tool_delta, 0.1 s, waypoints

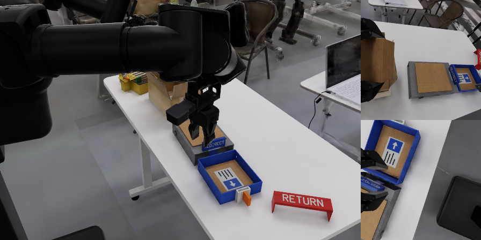R 61 618 813, -1 100 7, -71 -6 70, 41. L -27 541 1145, 61 77 -19, -77 53 -34, 67. Camera 761, 0 56 83, 100 0 0

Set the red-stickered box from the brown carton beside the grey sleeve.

R494508497492507525508 L536514511518521503481
